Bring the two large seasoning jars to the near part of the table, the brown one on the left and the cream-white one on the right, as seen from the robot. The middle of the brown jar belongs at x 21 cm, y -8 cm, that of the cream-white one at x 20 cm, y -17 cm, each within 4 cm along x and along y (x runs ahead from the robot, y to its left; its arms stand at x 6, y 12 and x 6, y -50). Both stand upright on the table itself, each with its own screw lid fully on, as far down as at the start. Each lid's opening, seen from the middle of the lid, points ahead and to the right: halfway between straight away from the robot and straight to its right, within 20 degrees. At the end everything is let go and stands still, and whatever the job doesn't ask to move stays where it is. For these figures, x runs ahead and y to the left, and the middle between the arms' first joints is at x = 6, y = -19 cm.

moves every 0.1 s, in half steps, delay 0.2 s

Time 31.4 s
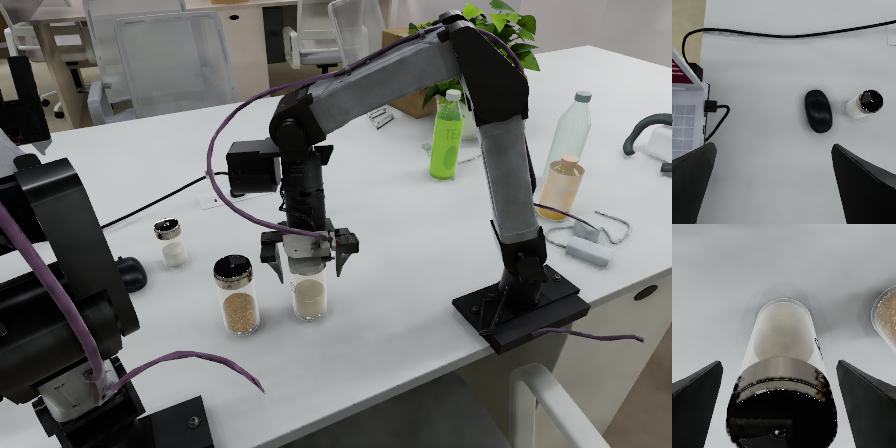C536 R489624383507594466401502486086 L393564378463556574589501545087

R496498503
R496464503
R495428502
R490402502502510505500
R486394502503518508500
R495410529501524507500
R498422555503528508500
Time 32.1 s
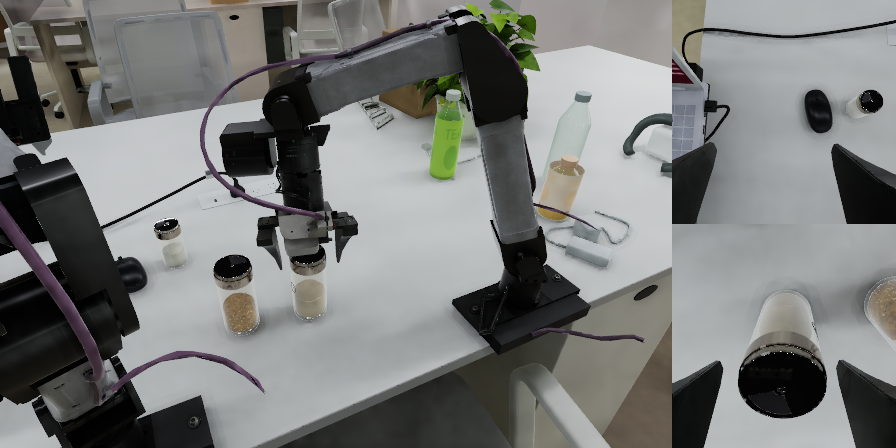C536 R489615383509594466401505487086 L393564378463556574589501545087

R503436571501526507500
R502448559503522508500
R501458552502516510500
R504464546503512508500
R505464549503512508500
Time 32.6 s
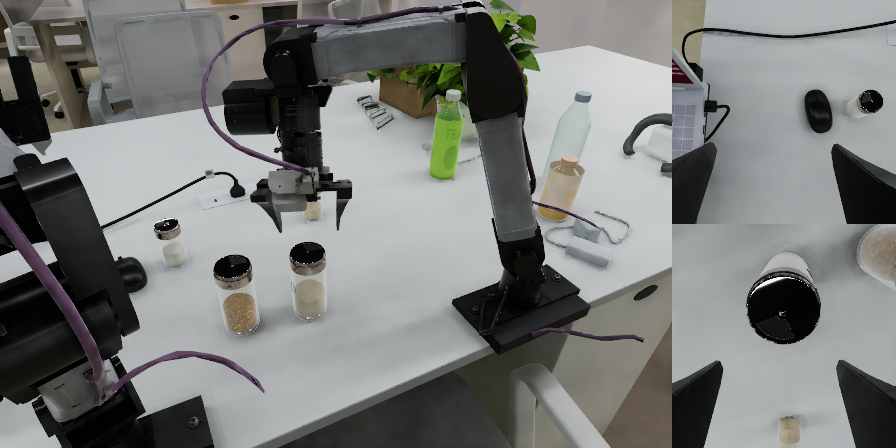C536 R488606391504594465400505501086 L393564378463556574589501545087

R502466546503510508500
R504470538503506508500
R502474532501506507500
R503476530502504505500
R502476528502504505500
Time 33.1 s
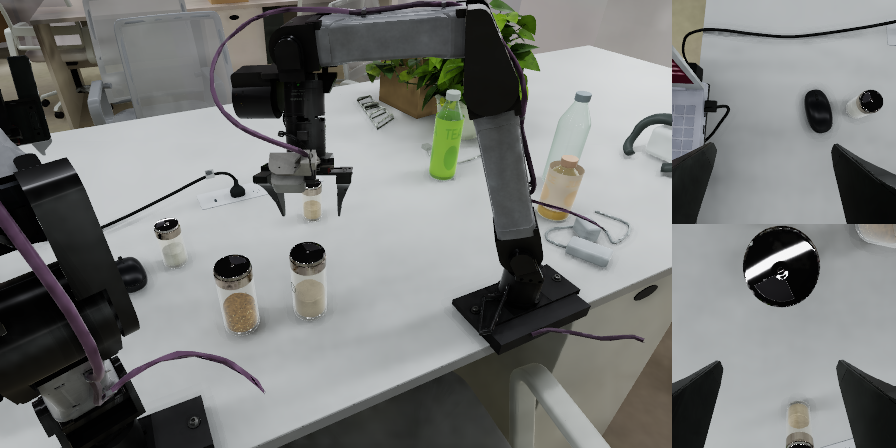C536 R489603398501594465400504507086 L393564378463556574589501545087

R502480528502504505500
R502484528503506504500
R504484524
R503486517
R502488514
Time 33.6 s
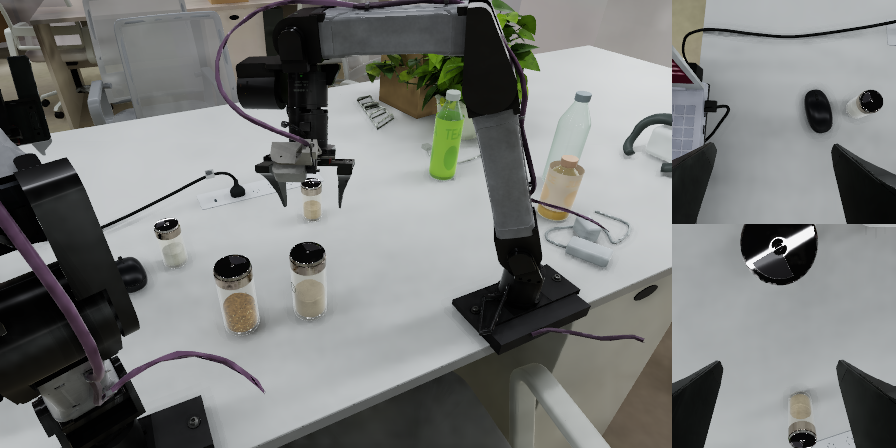C536 R489601402499594466400502509086 L393564378463556574589501545087

R502488514
R503490512
R503490512
R501492512
R501494507
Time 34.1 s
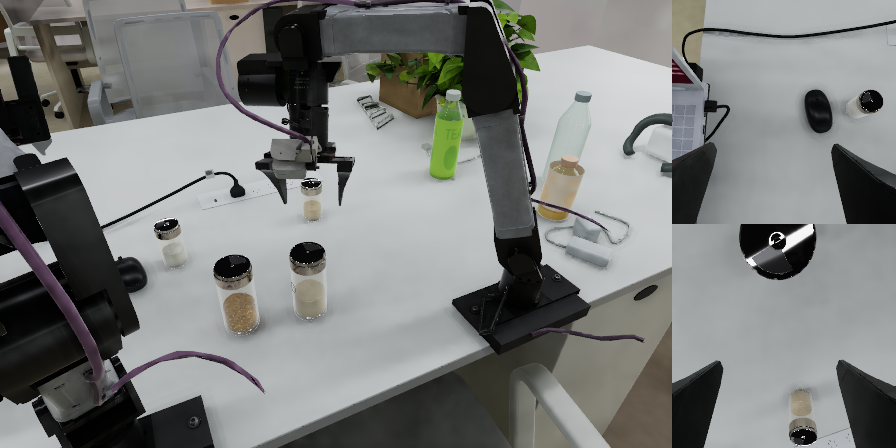C536 R489601402498594466401502510086 L393564378463556574589501545087

R502496505
R503498504
hold
hold
hold
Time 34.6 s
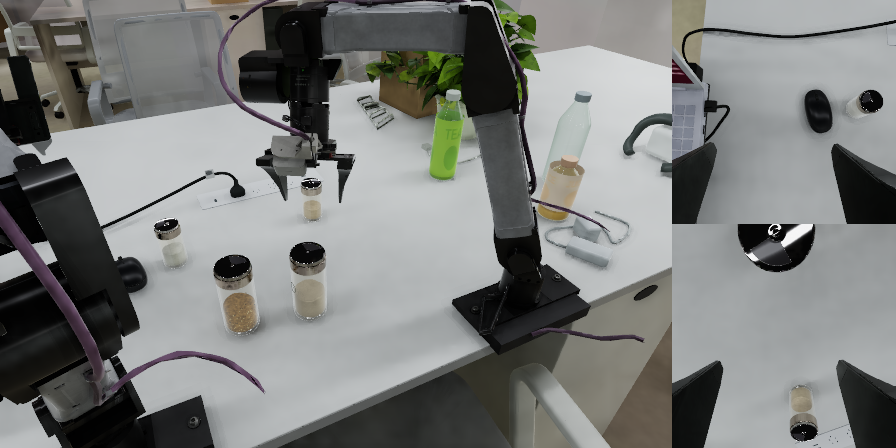C536 R489600403498594466401501511086 L393564378463556574589501545087

hold
hold
hold
hold
hold
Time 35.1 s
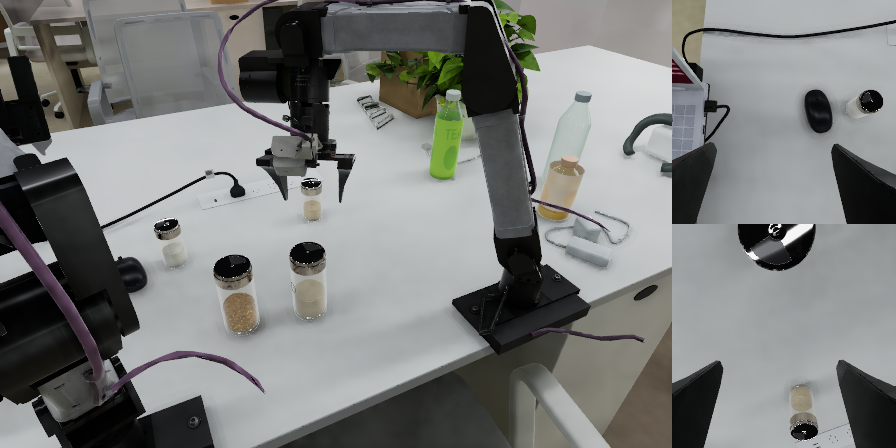C536 R489600404498594466401501511086 L393564378463556574589501545087

hold
hold
hold
hold
hold
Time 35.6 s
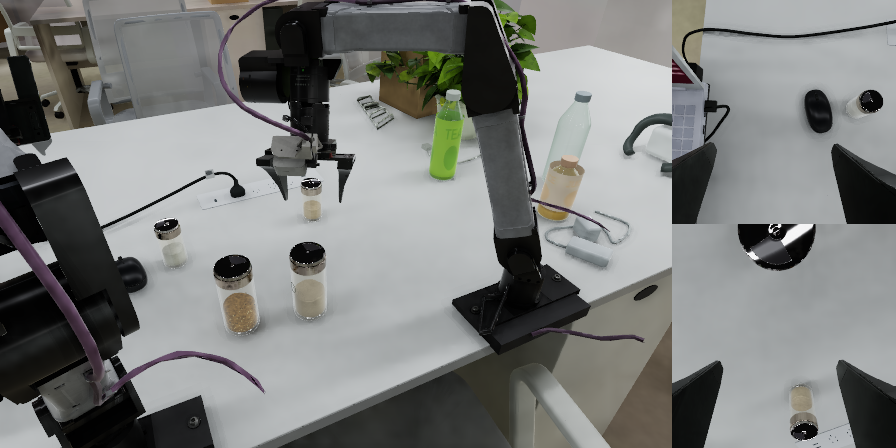C536 R489600404498594466401501511086 L393564378463556574589501545087

hold
hold
hold
hold
hold
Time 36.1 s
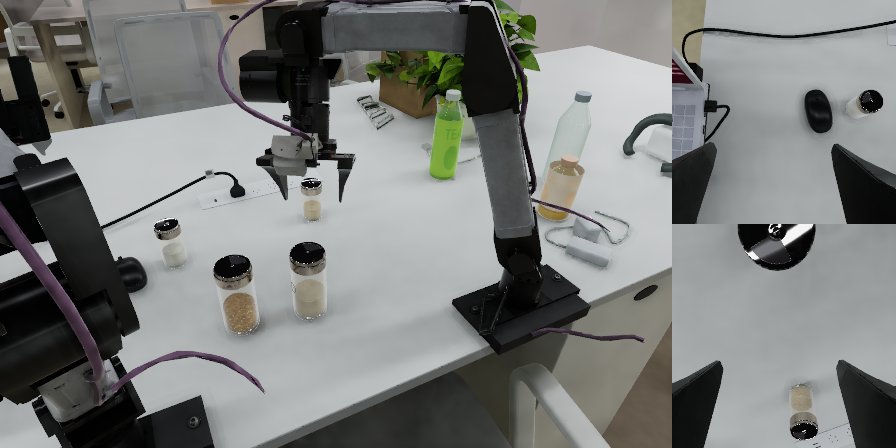C536 R489600404498594466401501511086 L393564378463556574589501545087

done
